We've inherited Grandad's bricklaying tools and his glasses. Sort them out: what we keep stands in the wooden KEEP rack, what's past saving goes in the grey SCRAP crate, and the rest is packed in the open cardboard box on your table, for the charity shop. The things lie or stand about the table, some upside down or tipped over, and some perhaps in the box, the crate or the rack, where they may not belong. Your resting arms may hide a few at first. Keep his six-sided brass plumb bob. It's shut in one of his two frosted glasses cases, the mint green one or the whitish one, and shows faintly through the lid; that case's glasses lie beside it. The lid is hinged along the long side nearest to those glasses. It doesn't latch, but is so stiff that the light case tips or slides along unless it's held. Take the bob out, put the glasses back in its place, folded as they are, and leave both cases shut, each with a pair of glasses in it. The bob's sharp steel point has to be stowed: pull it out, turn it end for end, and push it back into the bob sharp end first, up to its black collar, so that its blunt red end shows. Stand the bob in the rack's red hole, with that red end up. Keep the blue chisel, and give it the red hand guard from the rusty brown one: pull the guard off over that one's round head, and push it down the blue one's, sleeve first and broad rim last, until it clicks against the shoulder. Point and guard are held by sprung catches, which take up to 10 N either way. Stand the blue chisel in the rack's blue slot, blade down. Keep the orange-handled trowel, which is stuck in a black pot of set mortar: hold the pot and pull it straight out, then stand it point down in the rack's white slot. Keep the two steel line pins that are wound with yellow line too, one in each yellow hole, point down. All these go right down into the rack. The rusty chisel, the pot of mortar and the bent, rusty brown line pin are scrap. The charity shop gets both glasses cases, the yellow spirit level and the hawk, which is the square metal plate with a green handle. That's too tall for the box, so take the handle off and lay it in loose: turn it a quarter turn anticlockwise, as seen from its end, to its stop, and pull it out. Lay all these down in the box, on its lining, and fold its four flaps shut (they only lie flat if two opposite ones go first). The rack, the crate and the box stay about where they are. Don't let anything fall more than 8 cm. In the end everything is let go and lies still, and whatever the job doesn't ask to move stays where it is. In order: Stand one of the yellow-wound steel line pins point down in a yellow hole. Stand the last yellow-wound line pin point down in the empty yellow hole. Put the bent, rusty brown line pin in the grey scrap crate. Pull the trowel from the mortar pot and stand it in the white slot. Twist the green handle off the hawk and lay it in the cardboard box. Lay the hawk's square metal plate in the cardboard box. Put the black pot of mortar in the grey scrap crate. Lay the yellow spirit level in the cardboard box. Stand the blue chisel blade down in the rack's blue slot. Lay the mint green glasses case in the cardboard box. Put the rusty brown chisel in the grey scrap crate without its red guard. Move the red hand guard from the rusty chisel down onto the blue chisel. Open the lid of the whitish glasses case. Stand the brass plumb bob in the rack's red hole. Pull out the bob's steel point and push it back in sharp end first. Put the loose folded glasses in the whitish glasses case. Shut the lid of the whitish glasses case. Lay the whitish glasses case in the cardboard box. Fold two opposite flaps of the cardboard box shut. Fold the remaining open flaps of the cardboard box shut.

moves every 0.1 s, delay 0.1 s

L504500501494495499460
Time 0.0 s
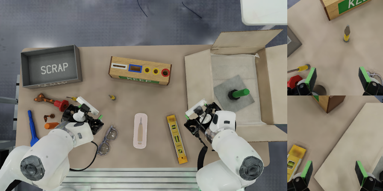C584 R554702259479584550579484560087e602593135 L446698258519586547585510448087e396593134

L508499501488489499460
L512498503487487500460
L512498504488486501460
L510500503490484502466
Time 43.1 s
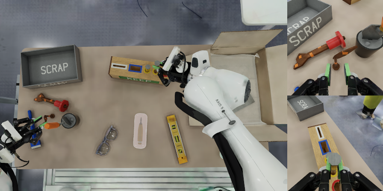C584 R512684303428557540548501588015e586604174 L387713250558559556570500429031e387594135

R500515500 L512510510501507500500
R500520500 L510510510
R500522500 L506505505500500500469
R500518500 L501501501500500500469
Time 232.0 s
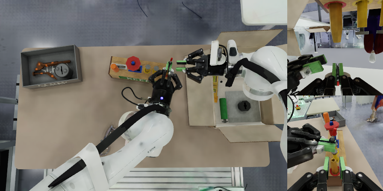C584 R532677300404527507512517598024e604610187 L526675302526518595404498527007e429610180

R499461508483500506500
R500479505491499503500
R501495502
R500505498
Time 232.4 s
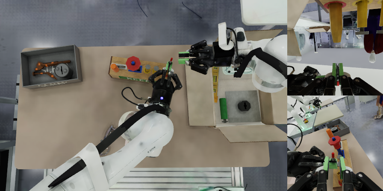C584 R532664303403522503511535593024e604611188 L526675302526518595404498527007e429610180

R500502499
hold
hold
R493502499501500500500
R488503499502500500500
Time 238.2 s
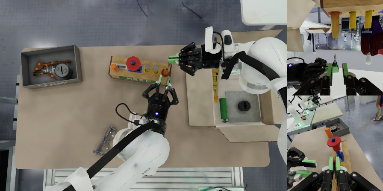C584 R524669303403524505511526596006e602611188 L520675287523523595403503523029e423602170

R498508495508500496493 L483506481492493497534
R500510496511500495493 L479513480489491496525
R499511495507501496493 L483509482491493497515
R498510495507501496493 L483504481491493497505
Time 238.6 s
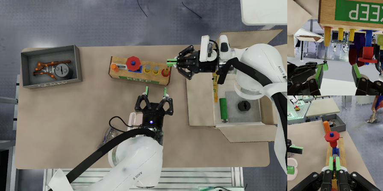C584 R523673301405529509513512598006e601609185 L512679278513535593401511510067e420599164

R499510496511500495493 L480512479488491496500
R499510496508501496493 L483509482491493497500
R499505497 L484505482492493497500
R501503499 L480511479489491495500
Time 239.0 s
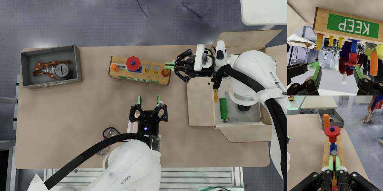C584 R522677300407533513514500599006e599607183 L505682270505546588402517497069e416596158

R502503500 L483509482490493497500
R501504500 L484505481491494497500
R500504500 L480511478488491496500
R500503500 L483509482491493497500
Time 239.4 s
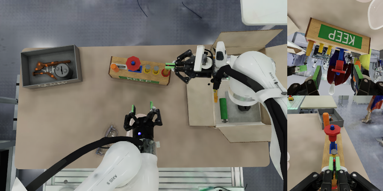C584 R522679300407533513514500599006e599607183 L498686262498559581404522482069e413595153

L484505482492494496500
L481511478489491495500
L483509481490493497500
L484505482491494497500
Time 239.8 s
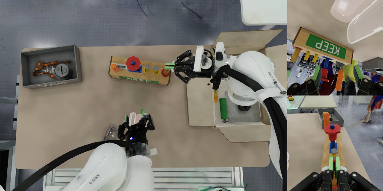C584 R522679300406533513514500599006e599608184 L490690253493571570409524466069e409593147

L481511478489491495500
L483509482490493497500
L484505482491494497500
L482510478489491495500
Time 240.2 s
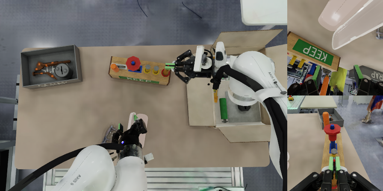C584 R522679300406533513514500599006e599608184 L483694246490580559415524452069e405593142

L484509481491494496500
L483505482491494496500
L482509477488491495500
L484508481490494497500
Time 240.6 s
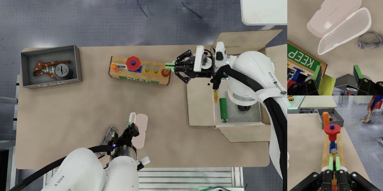C584 R522679300406533513514500599006e599608184 L476698238490588546423522441069e401593138

L485506482491494496500
L482510478489491495500
L484508482491494496500
L484506482492494496500
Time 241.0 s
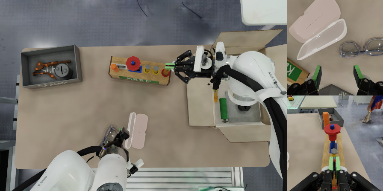C584 R522679300407533513514500599006e599608183 L469702230491594532431517429069e397593135

L482510477488491495500
L485508482490494496500
L486506484492495496500
L487508481491493496500
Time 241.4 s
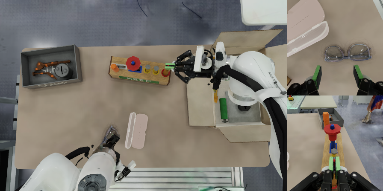C584 R522679300407533513514500599006e599608183 L462705222494598518440511421069e392593131

L485509481491493496500
L492503491496497498500
L496506493497498499500
L496509494496497498500
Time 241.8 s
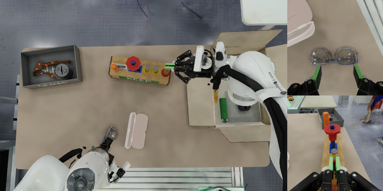C584 R522679300407533513514500599006e599608183 L457708216497600508448505415069e388594130

L495510494496497498500
L498507496498499498500
L499506496498499499500
L498505497498499498500
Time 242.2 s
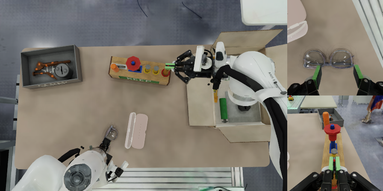C584 R522679300407533513514500599006e599608183 L455712214498600503450502413069e388594130

L498505498498499498500
L498506497498499499500
L499505497498499499500
L500502499
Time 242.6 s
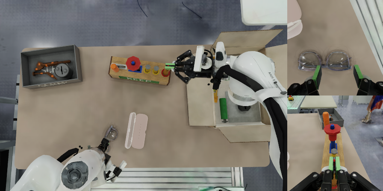C584 R522679300407533513514500599006e599608183 L454714212500600500453500412069e388594131

hold
hold
hold
R500503500 L501511500500501500500
R500505500 L500519500500502500500
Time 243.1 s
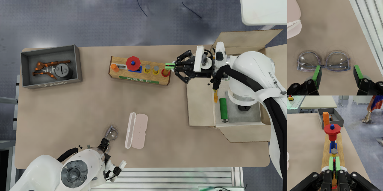C584 R522679300407533513514500599006e599608184 L454715212500600500452500412069e388594132

R500504500 L500518501
R500505501 L500511502
R500506501 L500509501
R500505501 L500509501
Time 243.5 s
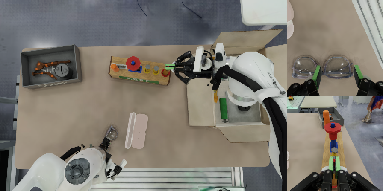C584 R522681299407533513514501599006e599608184 L454721212500600500451500413069e391593134

R499505502 L501509501
R499506501 L501507501
R499508501 L500508501
R500506501 L500506501
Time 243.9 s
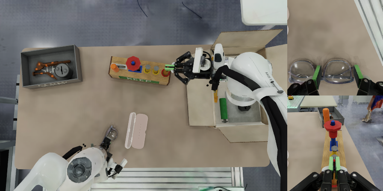C584 R522683299407533513514501599006e599608185 L454725212500600500451500413069e393593137

R500506501 L500502501501501500460
R500508501 L500500500501501500460
R500510501 L500500500500500500460
R500506501 L500500499500500500460
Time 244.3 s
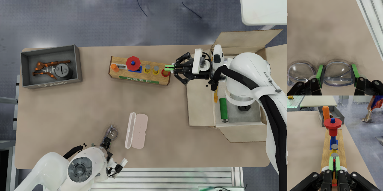C584 R522685300406533514514500599006e599609185 L454725213500600500451500413059e393593137

R500504501 L500500500500500500460
R500504500 L500500500500500500460
R500504500
R500504500
R500504500
R500504500
R500504500
R500504500
R500504500
R501504500
R501504500
R501504500
R500502500 L500485500
R500501500 L500470500
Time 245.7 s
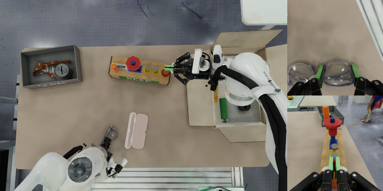C584 R522685300406532514514500599006e600609186 L454724213500600500451500413059e391593135

R500500500 L499462499
R500499500 L501465499500498500490
R500498500 L505468501500496500490
R500498500 L507468502500496501490
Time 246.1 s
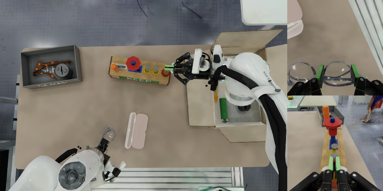C584 R522685300406533513514500599006e599609186 L454711213501600501453501412059e386594130

R500497500 L517477503499495501490
R500496500 L528486507499494500490
R500496500 L533492508499494500490
R500496500 L533494509500494500490
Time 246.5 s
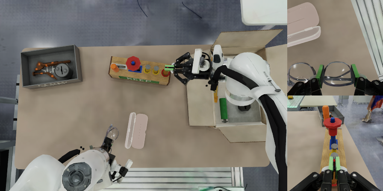C584 R522685300407533513514500599006e599609186 L463702215501600500460500408059e388594131

R500497500 L533495508500494500490
R500497500 L533498509500494500490
R500497501 L534500510500494500490
R500497501 L534501510500493500490
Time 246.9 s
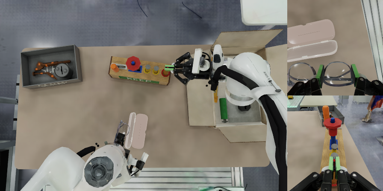C584 R522685300407533513514500599006e599609185 L477701219501600501470501405059e398593140

L534501508500494500490
L533505509500494500490
L532508509500493500490
L529510508500494500490
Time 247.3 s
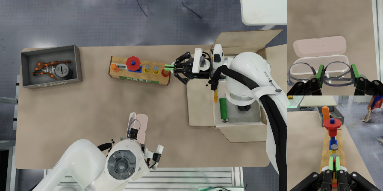C584 R522684300407533513514500599006e599609185 L489702222501600500478501402059e406593147

L518506505
L505509502
L499513500
L500516501
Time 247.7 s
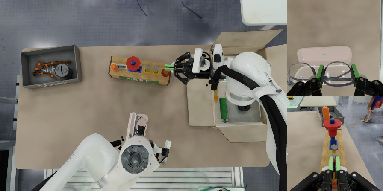C584 R522684300407533513514500599006e600609185 L495707224500600500482500402059e412594152

L502513502500499500490
L502509501
L501507500
L501507500
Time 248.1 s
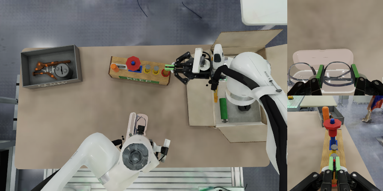C584 R522684300407533513514500599006e600609185 L495711224500600500483500401059e413595154

L501508501
L502508501
L501507501
L501503501
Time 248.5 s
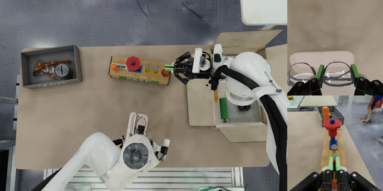C584 R522684300407533513514500599006e600609185 L495715224500600500483500401059e414595155

hold
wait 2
R500502500 L502507500500500497490
R500504500 L502514500499500494490
R500505500 L501516499499501495490
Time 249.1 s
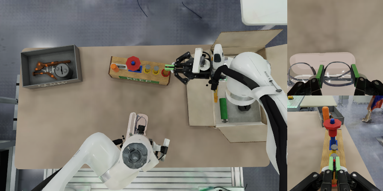C584 R522684300407533513514500599006e600609185 L495716224503600500483501401059e415595155

R500506500 L500512500
R500504500500500500514 L502508500
R500503500500500500513 L501510500
R508499499500500500513 L501507500
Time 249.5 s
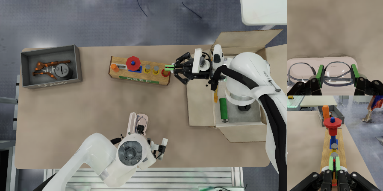C584 R522685300406533513514501599015e600609185 L495722224505600499483500402059e416596157

R515496498 L500502500
R518495497
R513498496
R508500497
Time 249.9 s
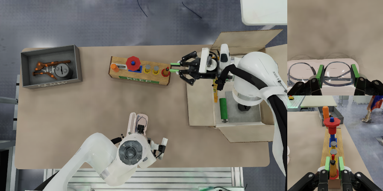C584 R528683299406533513514500599019e601608184 L496723224506600500482501402059e416596158

R507500497
R508499498
R507500498
R507500498
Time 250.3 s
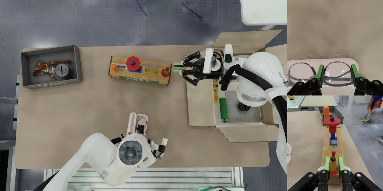C584 R531682299406533513514501599019e602607183 L495723224506600500482501402059e416596157

R507500498
R504500498
R501502498
R500503499
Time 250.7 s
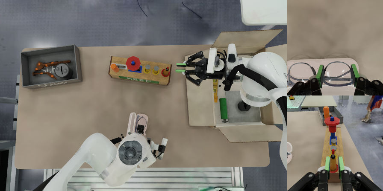C584 R533681298406533513514501599019e603607182 L495723224506600500482501402059e416596157

R500502499
hold
R500502500
R500502500
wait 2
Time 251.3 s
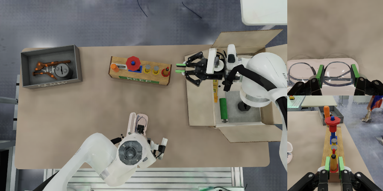C584 R533682298406533513514501599019e602606181 L495723224506600500482501402059e416596157

hold
R498488492497502500480 L500500500500500500514
R495476485493505499480
R491485474489508498483 L500490500
R489505469486510497493 L500480500500500500496
